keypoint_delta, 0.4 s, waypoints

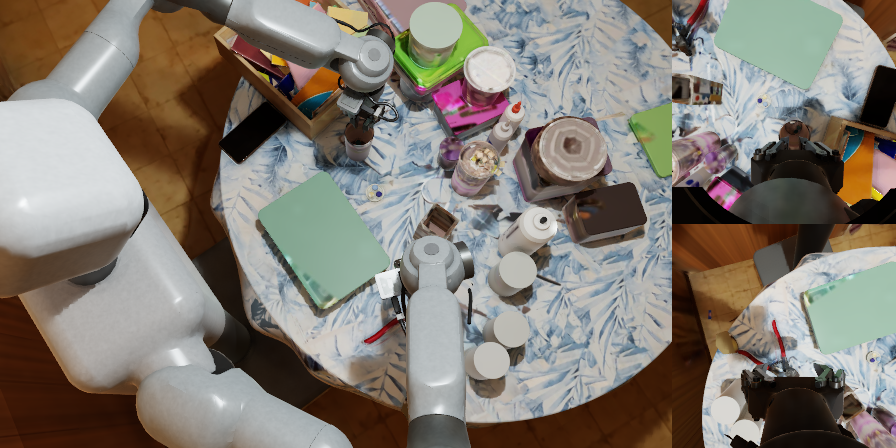R 140 1218 195, 0 100 0, -28 0 96, 89. L 52 1259 578, 0 100 -1, -88 0 48, 20. Camera 1393, 0 96 27, 100 0 0

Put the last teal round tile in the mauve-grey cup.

R500500500501500495499500504 L495483497454500527546500476
